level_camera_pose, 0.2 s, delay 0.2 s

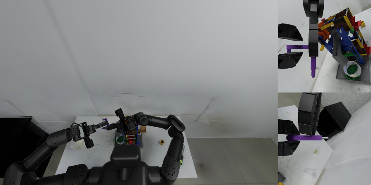R -236 924 439, -79 60 13, 47 44 76, 16. L -250 874 451, 54 55 64, -78 61 13, 32. Camera 1232, 2 74 67, 100 -2 0
R441731360421560513547544576016 L437719363554555564422561513032

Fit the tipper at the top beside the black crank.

R445727361426567504536535587000 L427714357554559561425566502032
